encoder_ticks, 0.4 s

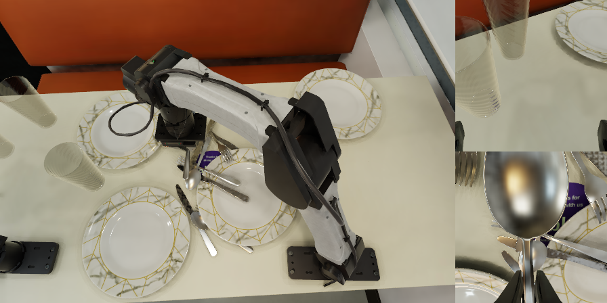R joints 54 123 113 -81 0 54, 242 -37 121, -1 -1 -100, 0 -100 1, 11. L joints 77 75 44 -78 57 111, 170 471 146, 77 -37 -52, -42 -91 2, 98. Camera -47 -145 688, 44 2 -90, 2 -100 -2
2660,3448,3337,1124,2044,2664,11,2919,2902,2551,1155,2694,3315,98

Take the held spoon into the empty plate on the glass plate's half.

2660,3448,3337,1124,2044,2664,0,2902,2674,2487,1081,2712,3222,83
